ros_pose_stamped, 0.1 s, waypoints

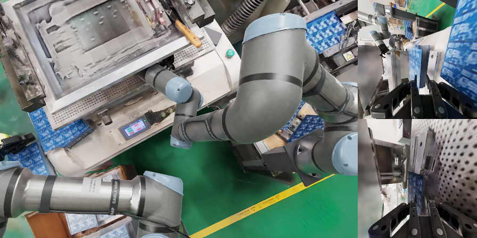R 632 157 24, 81 34 -47, -43 -19 -88, 26. L 545 662 -107, 16 -91 -37, -7 37 -93, 28. Camera 183 153 858, 17 -8 -98, -42 -91 0
right_pose: {position: {x: 0.6318, y: 0.1573, z: 0.0245}, orientation: {x: -0.715, y: 0.473, z: -0.287, w: 0.427}}
right_gripper: {position: 0.0261}
left_pose: {position: {x: 0.5450, y: 0.6622, z: -0.1069}, orientation: {x: -0.073, y: 0.825, z: -0.559, w: 0.047}}
left_gripper: {position: 0.0283}

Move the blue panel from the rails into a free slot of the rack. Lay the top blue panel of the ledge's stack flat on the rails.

right_pose: {position: {x: 0.6400, y: 0.1595, z: 0.0245}, orientation: {x: -0.716, y: 0.472, z: -0.285, w: 0.429}}
right_gripper: {position: 0.0263}
left_pose: {position: {x: 0.5430, y: 0.6443, z: -0.1078}, orientation: {x: -0.066, y: 0.825, z: -0.559, w: 0.041}}
left_gripper: {position: 0.0280}
